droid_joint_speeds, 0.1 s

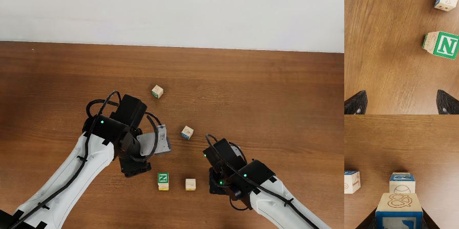R joints 35 76 49 -49 8 33, 222 -115 106, 25 1 -97, 3 -100 0, 30. L joints -21 87 66 -61 10 50, 262 117 145, 7 -22 -97, -95 -32 0, 68. Camera 37 26 906, 43 1 -90, 5 -100 1

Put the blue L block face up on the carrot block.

[-0.05, 0.17, -0.08, 0.20, -0.02, -0.03, 0.82, 0.00, 0.00, 0.00, 0.00, 0.00, 0.00, 0.32]
